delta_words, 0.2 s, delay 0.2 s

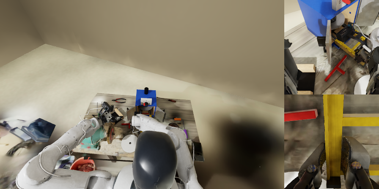R -4 1077 520, 1 96 28, 100 -1 -3, 21. L -167 810 515, 70 24 67, 69 0 -73, 99. Camera 1106, 2 76 65, 100 -2 0

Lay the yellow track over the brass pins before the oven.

R away 1 tipaway 0 open 19 L right 0 tipaway 0 open 1
